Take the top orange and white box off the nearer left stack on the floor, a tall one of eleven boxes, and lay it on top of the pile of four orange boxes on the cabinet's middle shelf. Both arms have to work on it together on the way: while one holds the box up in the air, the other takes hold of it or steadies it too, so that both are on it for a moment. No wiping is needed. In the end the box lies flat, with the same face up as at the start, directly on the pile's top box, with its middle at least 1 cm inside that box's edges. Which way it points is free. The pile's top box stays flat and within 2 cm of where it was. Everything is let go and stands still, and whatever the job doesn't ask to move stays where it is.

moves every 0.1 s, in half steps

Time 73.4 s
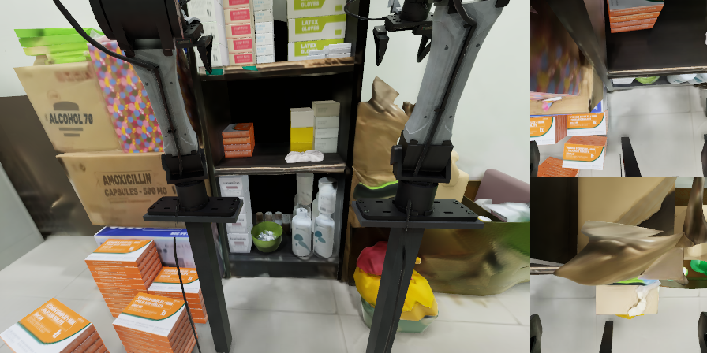C523 R592491411502588547600502493098 L455494401511587547598498480098

L483506473504494505500
L466514445507486510500
L437538421500468513500
L420556413490456513500
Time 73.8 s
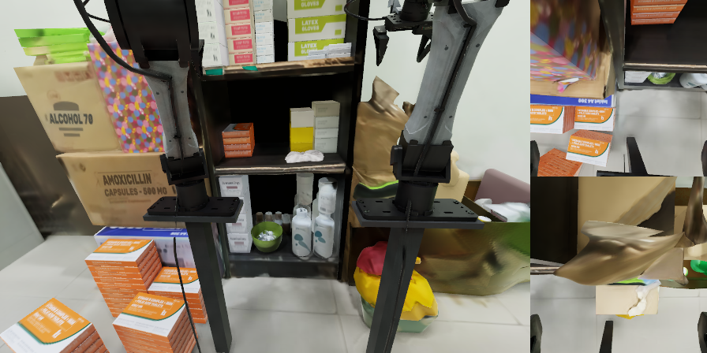C523 R592491411502588547600502493098 L448497393500586551600503495098

L404576429475452504500
L396588443462452494500
L389588448456454485500
L384586449457456481500
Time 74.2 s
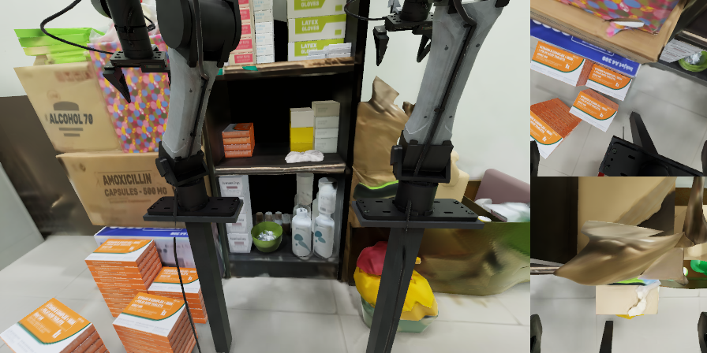C523 R592491411502588547600502493098 L432509383490594532596500527098

L378586442461456476500
L377588434463458475500
L379590428468460476500
L383590426469462477500
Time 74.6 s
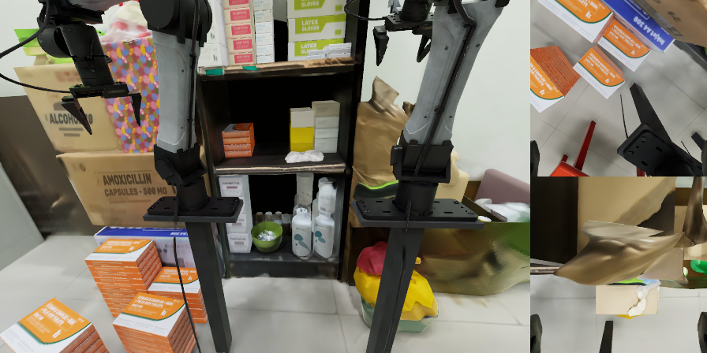C523 R592491411502588547600502493098 L412523374500599512585494553098

L386592425474464481500
L384592429476466485500
L382588435482470491500
L381586442485474494500
